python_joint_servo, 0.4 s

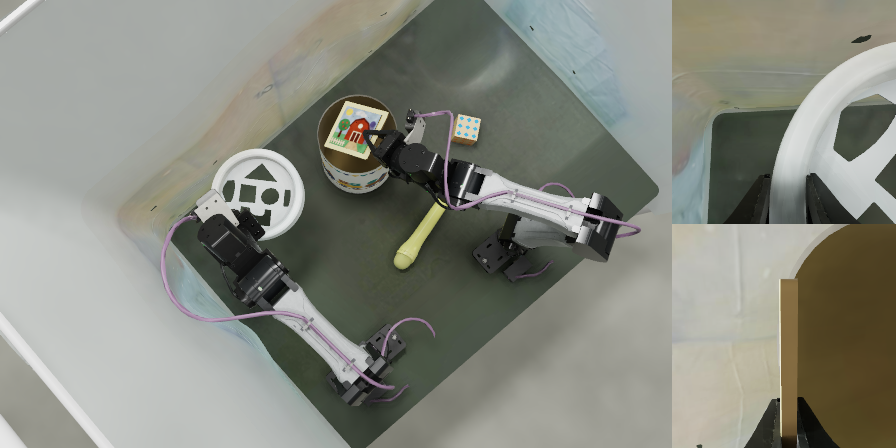R joints 28 74 55 -9 17 93, 377 -80 266, 88 15 -45, -42 -18 -89, 4. L joints 5 93 103 -59 4 5, 423 258 333, 67 -1 -74, -2 -100 0, 16. Camera 182 172 1480, 8 -7 -99, -64 -77 0
right.servo_j([0.497, 1.285, 0.954, -0.164, 0.298, 1.618])
right.gripper.move(0.004)
left.servo_j([0.094, 1.618, 1.799, -1.024, 0.078, 0.083])
left.gripper.move(0.016)

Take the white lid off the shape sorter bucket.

right.servo_j([0.500, 1.340, 1.001, -0.307, 0.319, 1.630])
right.gripper.move(0.000)
left.gripper.move(0.000)
